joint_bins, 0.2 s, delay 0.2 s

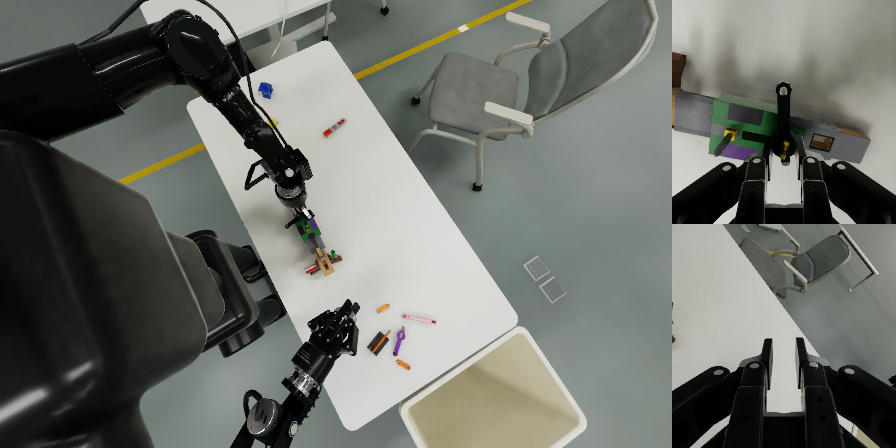R joints -25 -35 54 102 -15 6 22, 291 -194 217, 86 40 -31, 50 -57 65, 21. L joints -79 4 34 -75 8 -6 31, 285 99 73, -3 -16 -99, -22 96 -15, 24. Camera 280 -142 846, 11 21 -97, 89 -46 0

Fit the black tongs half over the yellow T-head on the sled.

128 128 128 128 128 128 128 60 128 128 129 130 105 137 129 33
